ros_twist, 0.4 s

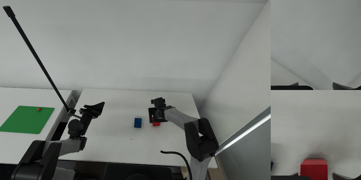R 397 -152 34, 47 6 -88, 14 -99 1, 74. L 382 217 219, 95 -21 22, -30 -56 77, 74. Camera -85 -8 853, 69 2 -72, 5 -100 2

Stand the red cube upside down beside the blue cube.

right_twist: {linear: {x: 0.004, y: 0.001, z: -0.007}, angular: {x: 0.00, y: 0.00, z: 0.01}}
right_gripper: {position: 0.018}
left_twist: {linear: {x: 0.000, y: 0.000, z: 0.000}, angular: {x: 0.00, y: 0.00, z: 0.00}}
left_gripper: {position: 0.074}
